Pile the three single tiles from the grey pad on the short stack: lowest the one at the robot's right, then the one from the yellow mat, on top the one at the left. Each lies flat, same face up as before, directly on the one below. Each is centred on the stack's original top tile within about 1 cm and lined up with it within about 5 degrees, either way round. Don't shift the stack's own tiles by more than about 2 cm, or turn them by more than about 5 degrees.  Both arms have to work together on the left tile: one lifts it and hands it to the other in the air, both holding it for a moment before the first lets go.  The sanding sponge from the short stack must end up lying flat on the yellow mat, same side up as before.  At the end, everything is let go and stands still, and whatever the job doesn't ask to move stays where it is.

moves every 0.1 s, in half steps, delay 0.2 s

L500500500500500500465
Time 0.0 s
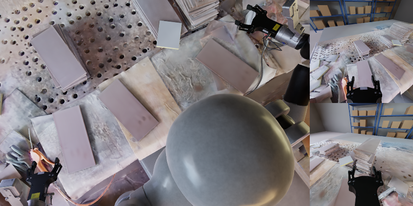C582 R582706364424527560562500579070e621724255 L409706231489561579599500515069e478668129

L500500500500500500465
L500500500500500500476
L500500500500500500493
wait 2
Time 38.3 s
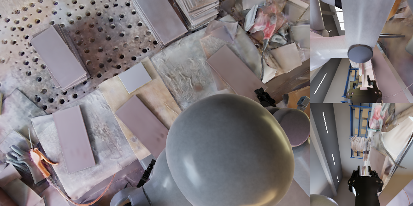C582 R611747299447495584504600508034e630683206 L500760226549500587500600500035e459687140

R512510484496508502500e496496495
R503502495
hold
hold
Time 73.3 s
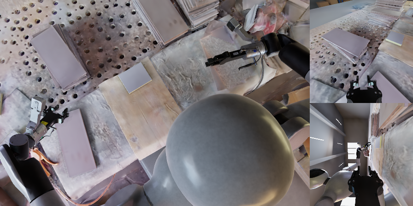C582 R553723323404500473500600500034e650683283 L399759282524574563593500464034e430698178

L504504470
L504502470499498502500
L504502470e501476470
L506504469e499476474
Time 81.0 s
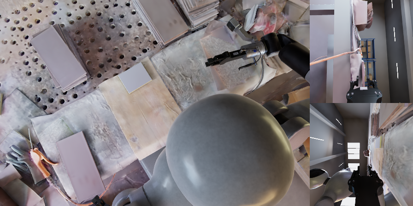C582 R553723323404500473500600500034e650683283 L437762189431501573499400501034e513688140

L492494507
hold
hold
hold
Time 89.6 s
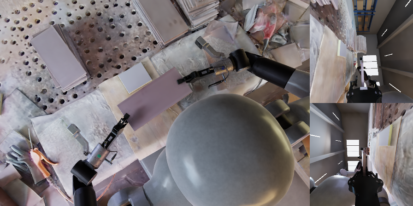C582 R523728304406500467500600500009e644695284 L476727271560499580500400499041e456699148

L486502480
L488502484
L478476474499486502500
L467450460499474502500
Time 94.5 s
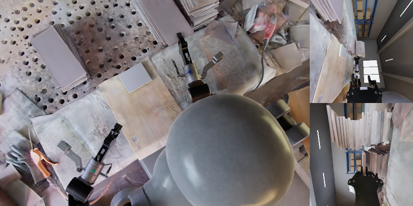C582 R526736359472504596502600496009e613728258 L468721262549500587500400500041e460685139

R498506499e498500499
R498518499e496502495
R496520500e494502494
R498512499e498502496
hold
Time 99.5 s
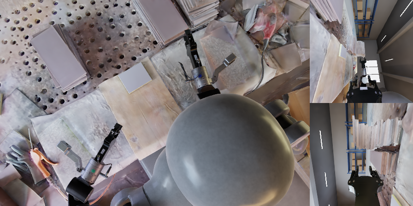C582 R531717350473503596502600497042e620725253 L468721262549500587500400500041e460685139

hold
hold
hold
hold
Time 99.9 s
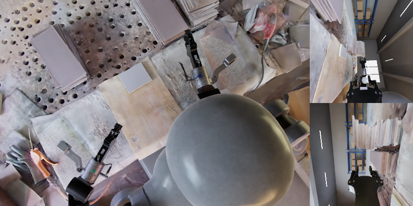C582 R531717350473504596502600497042e620725253 L468721262549500587500400500041e460685139

hold
hold
hold
hold
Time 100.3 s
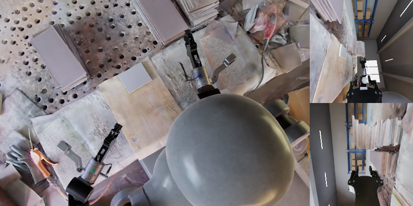C582 R531717350473504596502600497042e620725253 L468721262549500587500400500041e460685139

done
